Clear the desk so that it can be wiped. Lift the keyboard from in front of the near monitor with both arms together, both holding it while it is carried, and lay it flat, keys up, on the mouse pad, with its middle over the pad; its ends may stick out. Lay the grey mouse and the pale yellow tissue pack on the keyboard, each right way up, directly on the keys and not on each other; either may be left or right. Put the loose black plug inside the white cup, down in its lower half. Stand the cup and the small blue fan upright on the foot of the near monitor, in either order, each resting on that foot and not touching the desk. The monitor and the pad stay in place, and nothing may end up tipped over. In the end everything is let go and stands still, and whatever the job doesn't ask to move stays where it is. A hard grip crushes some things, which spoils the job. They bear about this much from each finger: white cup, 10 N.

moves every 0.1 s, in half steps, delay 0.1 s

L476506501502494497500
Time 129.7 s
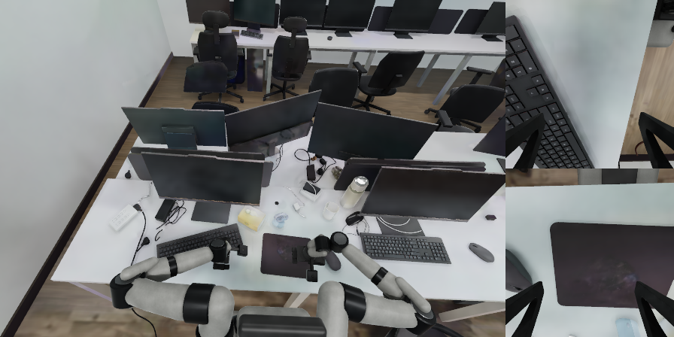C550 R571764333499600497400499505090e631695275 L479767335499600497501497400089e424676285

L451514500501488494500
L425520496501484494500
L420526493501482494500
L413524496501480494500
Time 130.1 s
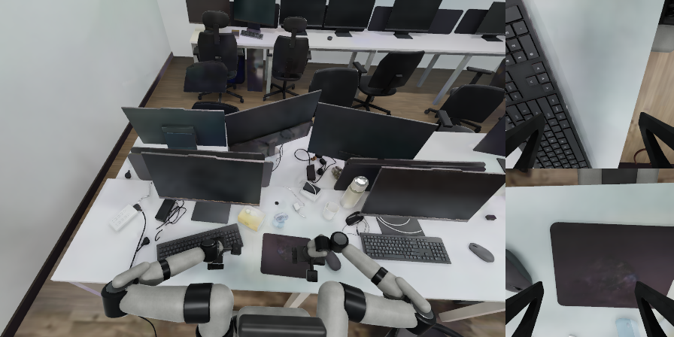C550 R571764333499600497400499505090e631695275 L469769336505600500508500400089e423673279

L442518495499488497500e502474478
L444516496500488496500
L442512506504486493500
L421514510507482493500
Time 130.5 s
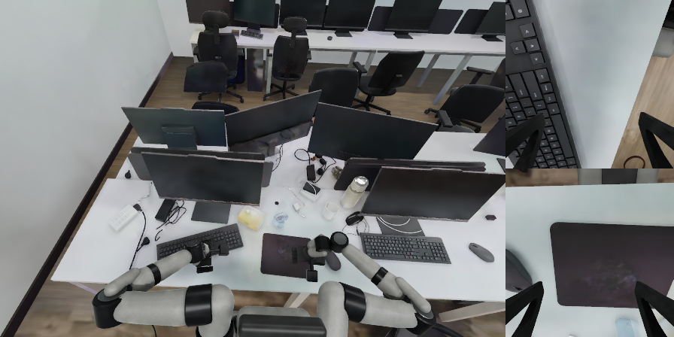C550 R571764333499600497400499505090e631695275 L460771335509600501515499401089e422669274

L433518494499486497500
L441518492500488496500
L438518497503486492500
L418522496503480492500
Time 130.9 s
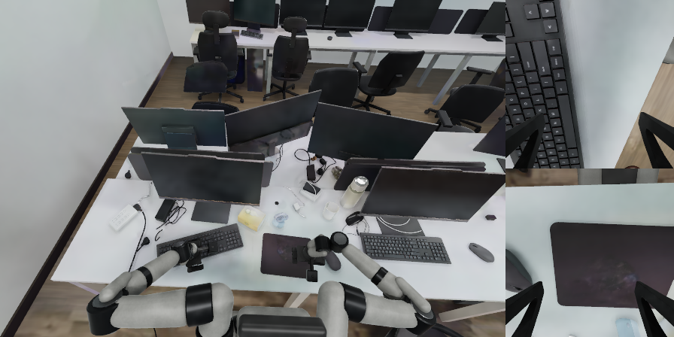C550 R571764333499600497400499505090e631695275 L449774336513599505523501403089e422666270

L433516494499484497500
L444516496500488496500
L440518498503486492500
L418524496504482493500
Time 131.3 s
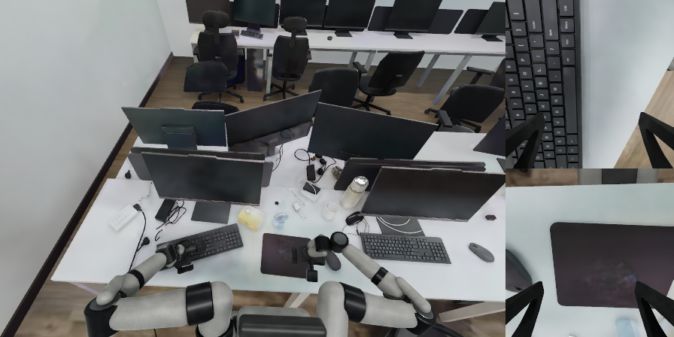C550 R571764333499600497400499505090e631695275 L435777336517598508534502406089e422666269

L443516493502488497500
L444514496500488496500
L439516500503486492500
L416522495501480494500
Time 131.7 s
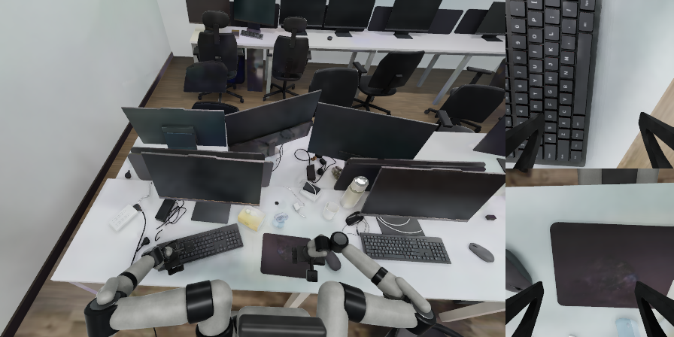C550 R571764333499600497400499505090e631695275 L425779337520597512541503409089e421667269

L450520490499488494500
L449516494501488494500
L447516498504488490500
L431520493500486493500
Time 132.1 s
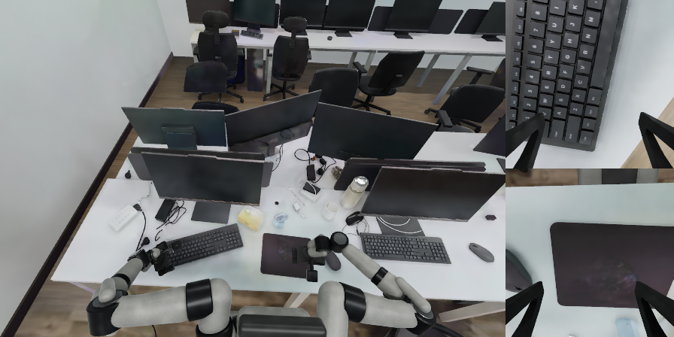C550 R571764333499600497400499505090e631695275 L411782337523596517550503414089e420669271

L450520490499488494500
L467518496500490493500
L474516496500494493500
L471512494500494496500
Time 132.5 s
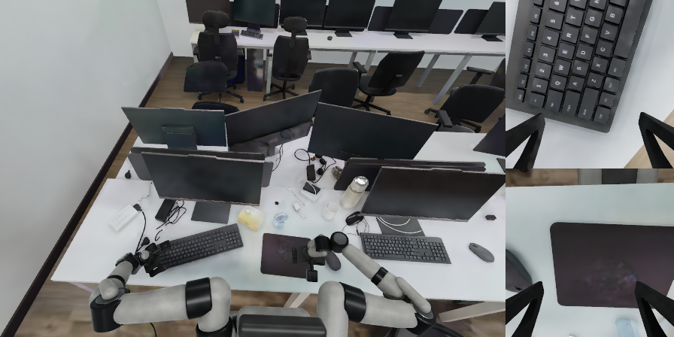C550 R571764333499600497400499505090e631695275 L402784337525595519556502417089e420673272

L475510494499494497500
L482510496
L488508497500496496500
L490506496
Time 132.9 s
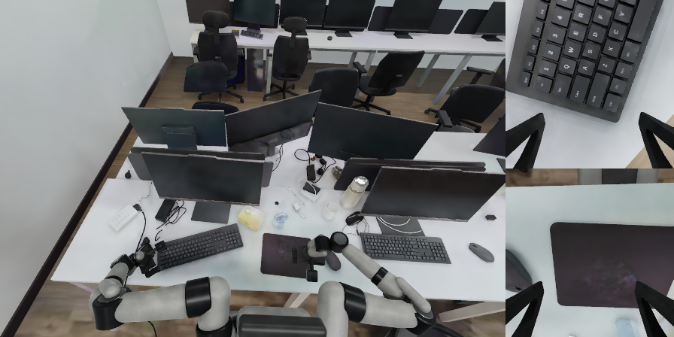C550 R571764333499600497400499505090e631695275 L398785337525594521559502419089e420675273

L490506494
L489506495
L490506496499496497500
L490506496
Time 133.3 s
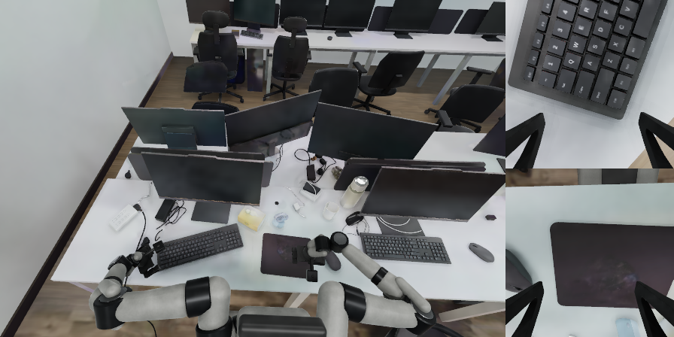C550 R571764333499600497400499505090e631695275 L396786336526594521560502420089e419676274

L493506496
L498504496
L499504494
L500504496
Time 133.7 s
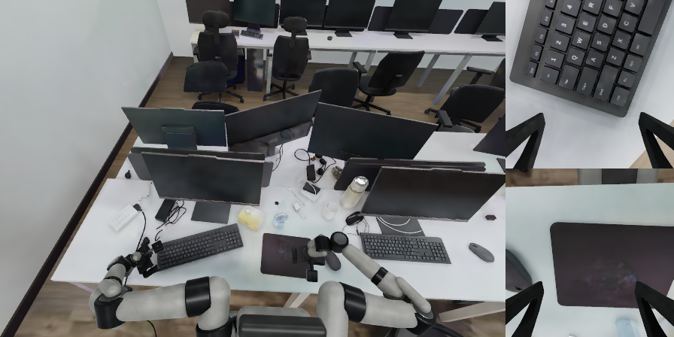C550 R571764333499600497400499505090e631695275 L396786336526594521560501420089e419677274

L500504496
hold
hold
hold
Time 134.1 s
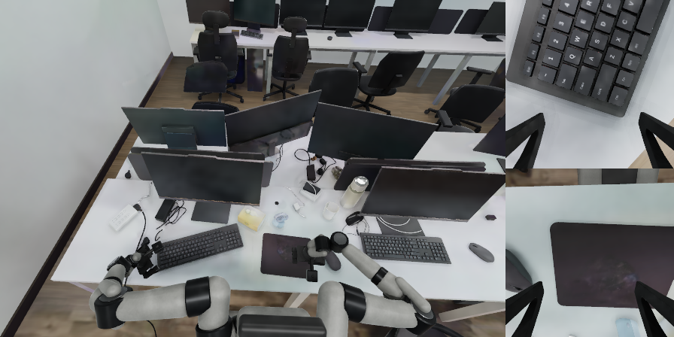C550 R571765333499600497400499505090e631696276 L396787336526594521561501420089e419677274

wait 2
R496500502499502502500e499502502
R486500508499508506500e498506503
R471500517498516515500e495514508
R452496529497524524500e492522514
R435496540494532529500e487528520
R423492549491536534500e483532527
